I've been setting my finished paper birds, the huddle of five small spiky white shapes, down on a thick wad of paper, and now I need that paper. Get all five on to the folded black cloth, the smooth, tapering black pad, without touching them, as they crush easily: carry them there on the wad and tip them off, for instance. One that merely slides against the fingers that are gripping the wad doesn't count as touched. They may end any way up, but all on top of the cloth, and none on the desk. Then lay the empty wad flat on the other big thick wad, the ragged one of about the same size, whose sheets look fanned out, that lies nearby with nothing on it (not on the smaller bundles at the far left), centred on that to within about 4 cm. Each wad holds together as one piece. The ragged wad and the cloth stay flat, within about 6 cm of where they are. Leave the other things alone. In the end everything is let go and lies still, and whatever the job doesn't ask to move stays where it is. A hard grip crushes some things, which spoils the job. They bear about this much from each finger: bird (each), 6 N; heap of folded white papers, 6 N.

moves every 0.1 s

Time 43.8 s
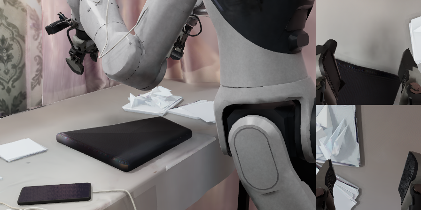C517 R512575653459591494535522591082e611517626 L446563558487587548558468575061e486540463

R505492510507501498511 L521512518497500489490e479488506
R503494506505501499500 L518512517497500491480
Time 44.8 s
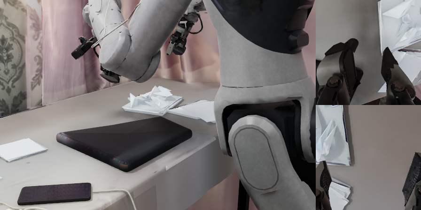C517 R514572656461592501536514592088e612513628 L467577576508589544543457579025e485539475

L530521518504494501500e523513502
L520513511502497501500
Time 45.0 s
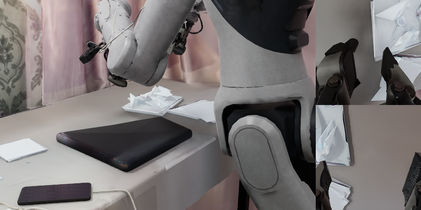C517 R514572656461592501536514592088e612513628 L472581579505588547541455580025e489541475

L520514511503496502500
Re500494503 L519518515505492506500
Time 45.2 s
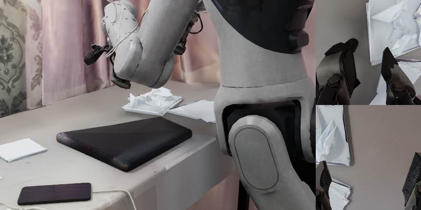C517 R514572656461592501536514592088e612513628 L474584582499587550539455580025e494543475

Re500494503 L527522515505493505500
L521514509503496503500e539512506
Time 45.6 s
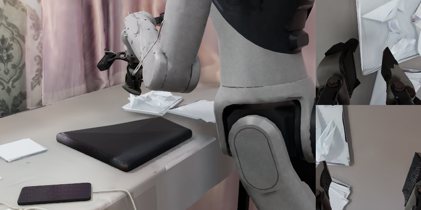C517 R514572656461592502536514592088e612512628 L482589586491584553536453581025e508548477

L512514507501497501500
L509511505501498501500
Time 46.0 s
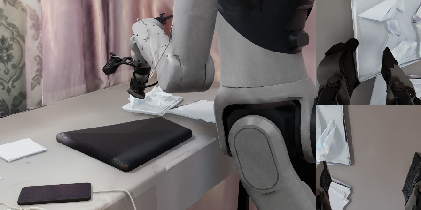C517 R514572656461592501536514592088e612512628 L484593589487583554536453581025e516548479

L507507503
L505507502500498500500
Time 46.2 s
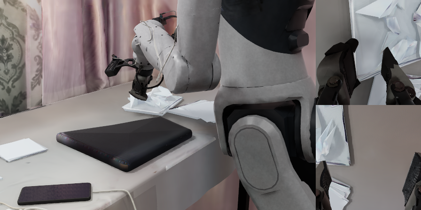C517 R514572656461592501536514592088e612512628 L486594589487583554535453581025e519548480

L504506502
L505506502501498501500
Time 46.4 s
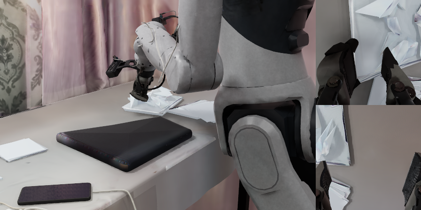C517 R514572656461592501536514592088e612512628 L486595590486583554534452581025e521548481

L503504502e514499503
L504503501e511499503
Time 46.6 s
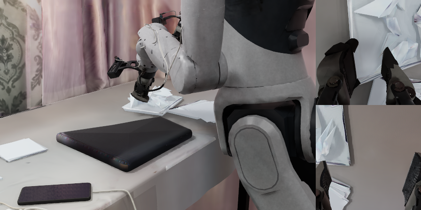C517 R514572656461592501536514592088e612512628 L487596590485582555534452581025e523548481

hold
hold
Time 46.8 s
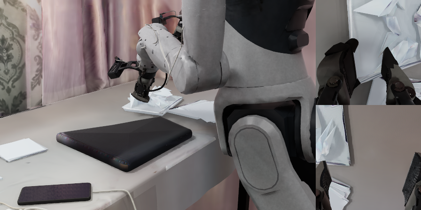C517 R514572656461592501536514592088e612512628 L487596590485582555533452581025e524548481

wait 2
L500503499
L500506499
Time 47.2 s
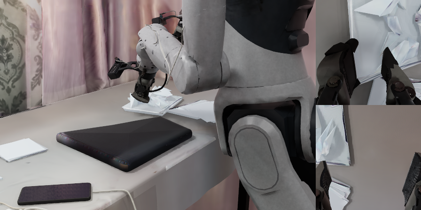C517 R514572656461592501536514592088e612512628 L487597590485582555534452581025e524548481

L500507500
L500506500
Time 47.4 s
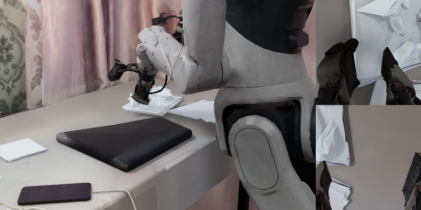C517 R514572656461592501536514592088e612512628 L487598590485582555534452581025e524548481

L500506500
L500506500
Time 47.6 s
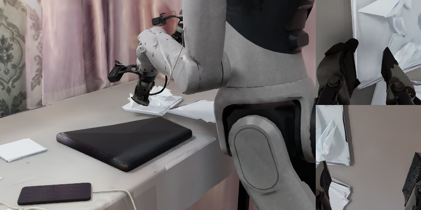C517 R514572656461592501536514592088e612512628 L487600590485582555534452581025e525548481

L500507500
L500507500
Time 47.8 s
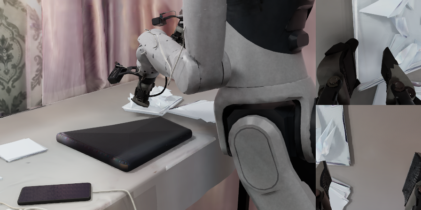C517 R514572656461592501536514592088e612512628 L487601590485582555534452581025e525548481

L500507500
L500506500
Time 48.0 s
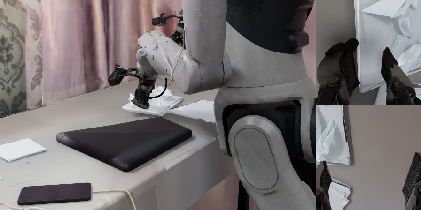C517 R514572656461592501536514592088e612512628 L487602590485582555534452581025e525548482

L500506500
L500506500
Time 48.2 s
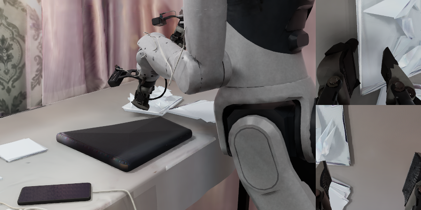C517 R514572656461592501536514592088e612512628 L487603590485582555534452581025e525548482

L500507500
L500507500
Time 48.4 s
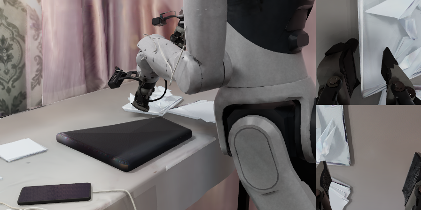C517 R514572656461592501536514592088e612512628 L487605590485582555534452581025e525548482

L500506500
L500505500
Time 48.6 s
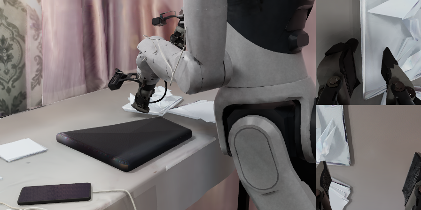C517 R514572656461592501536514592088e612512628 L487606590485582555534452581025e526548482

L500505500
L500504500
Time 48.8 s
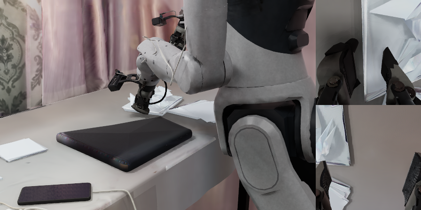C517 R514572656461592501536514592088e612512628 L487607590485582555534452581025e526548482

L500504501
L500504501e494500499
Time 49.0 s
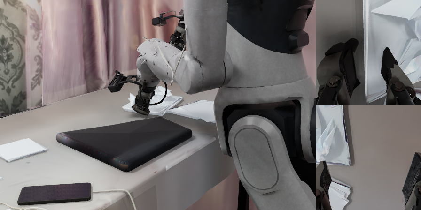C517 R514572656461592501536514592088e612512628 L487608590485582555533452581025e526548482

L500504500e493501498
L499504500
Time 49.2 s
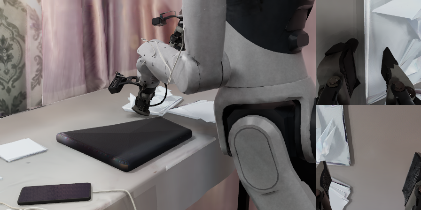C517 R514572656461592501536514592088e612512628 L487609590485582555533452581025e524548482

L499504500
L500505500
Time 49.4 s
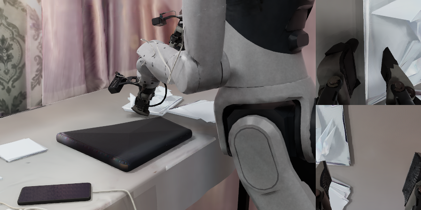C517 R514572656461592501536514592088e612512628 L487609591485582555534452581024e524548482

L500500500
L500500500
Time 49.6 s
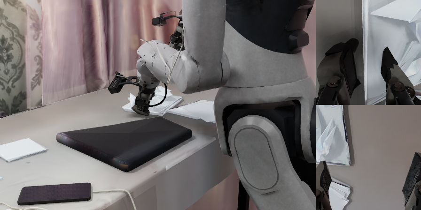C517 R514572656461592501536514592088e612512628 L487609591485582555534452581024e524548482

hold
hold
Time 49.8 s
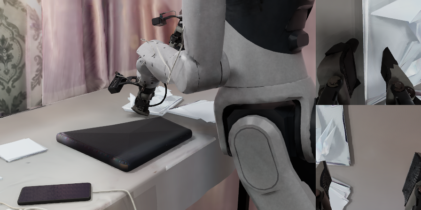C517 R514572656461592501536514592088e612512628 L487609591485582555533452581024e524548482

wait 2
L501500502
L502500505
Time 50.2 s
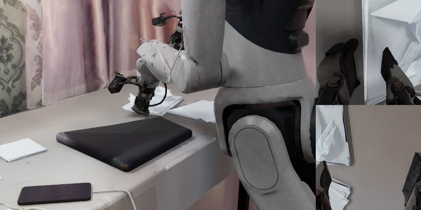C517 R514572656461592501536514592088e612512628 L487609591485582555533452581024e524548483

L502500505
L502500505
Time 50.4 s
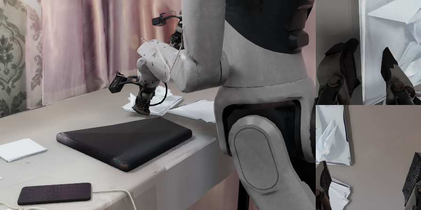C517 R514572656461592501536514592088e612512628 L487609592485582555533452581024e524548484

L503500506
L503500505
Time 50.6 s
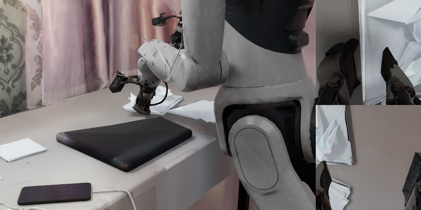C517 R514572656461592501536514592088e612512628 L488609593485582555533452581024e524548484

L501500502
Le495501498
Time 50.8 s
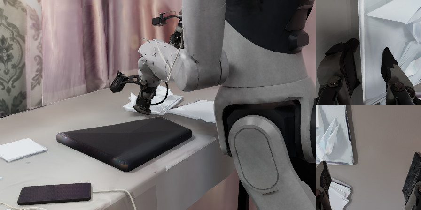C517 R514572656461592501536514592088e612512628 L488609594485582555533452581024e524548485

Le495501498
hold
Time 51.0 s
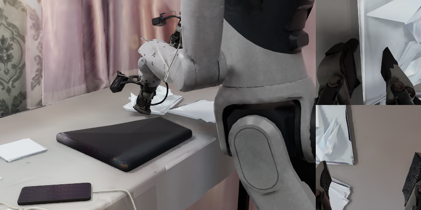C517 R514572656461592501536514592088e612512628 L488609594485582555533452581024e523548484

hold
hold
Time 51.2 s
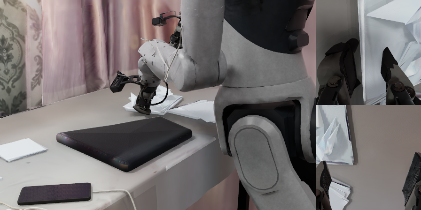C517 R514572656461592501536514592088e612512628 L488609594485582555533452581024e523548484

L500500500500500500485
L500500500500500500485
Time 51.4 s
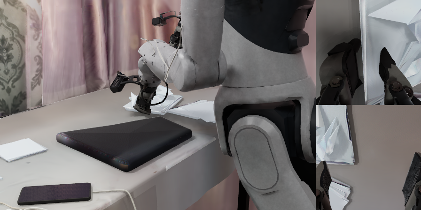C517 R514572656461592501536514592088e612512628 L488609594485582555533452581017e523548484

L500500500500500500491
L501501500500500500495
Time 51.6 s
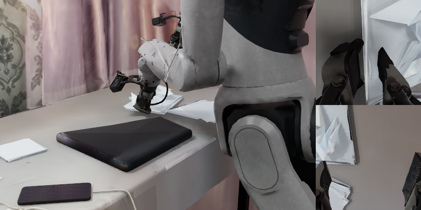C517 R514572656461592501536514592088e612512628 L488609594485582555534452581014e523548484

L500500500500500500495
hold
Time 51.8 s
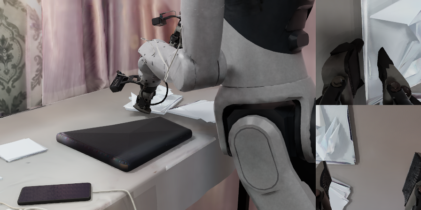C517 R514572656461592501536514592088e612512628 L488609594485582555534452581014e523548484

L501500499500500500506
L501501499
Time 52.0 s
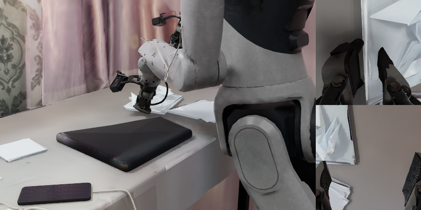C517 R514572656461592501536514592088e612512628 L488609594485582555534452581014e523548484

L500500500
hold
hold
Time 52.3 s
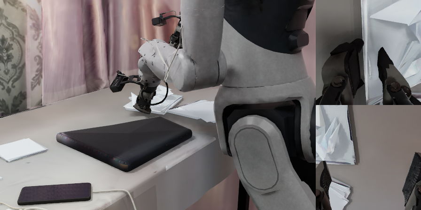C517 R514572656461592501536514592088e612512628 L488609594485582555534452581014e523548484

L500500500500500500490
hold
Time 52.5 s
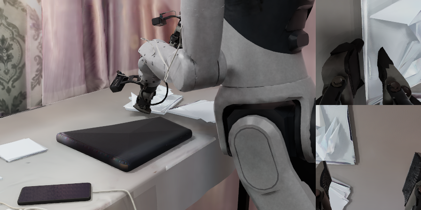C517 R514572656461592501536514592088e612512628 L488609594485582555534452581014e523548484

hold
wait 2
L500495500501500499490
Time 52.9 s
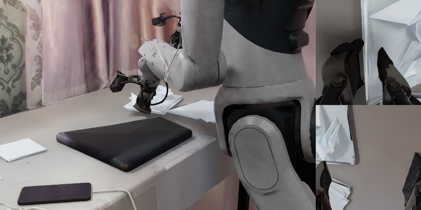C517 R514572656461592501536514592088e612512628 L488608594485582555533452581014e523548484

L500490500503500499490
L500481501506500498490
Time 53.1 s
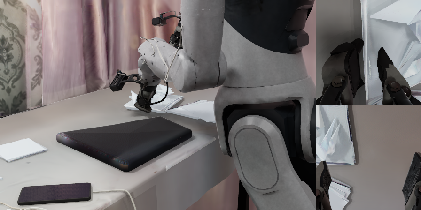C517 R514572656461592501536514592088e612512628 L488606593486581557533450580014e523548483

L500475501508500497490
L499472501509500497490
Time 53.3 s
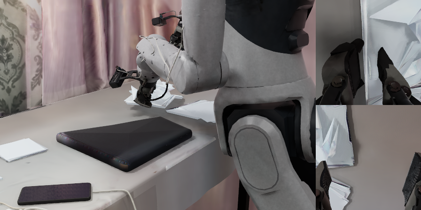C517 R514572656461592501536514592088e612512628 L489601594488578561532445577014e524548481

L498472501508500498490
L498477501506500498490
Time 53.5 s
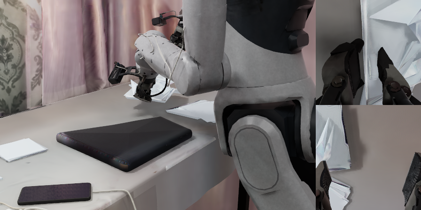C517 R514572656461592501536514592088e612512628 L489596594490576565531441574014e525549479

L499482501505500499490
L499490501503500500490
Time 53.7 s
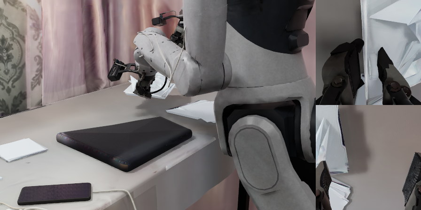C517 R514572656461592501536514592088e612512628 L488594594490574567530438573014e525549478

L499496501
L499498501
